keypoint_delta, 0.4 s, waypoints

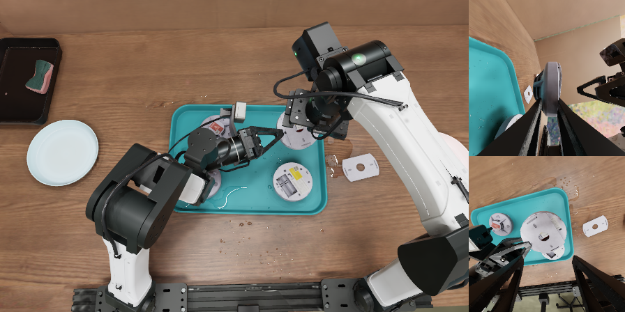R 144 600 275, -4 99 12, 97 7 -22, 71. L 90 674 284, 94 1 34, 10 -97 -23, 22. Camera 809, -1 94 33, 100 1 0

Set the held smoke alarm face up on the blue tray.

R507498519540496547432504441 L500500500502531493498469507
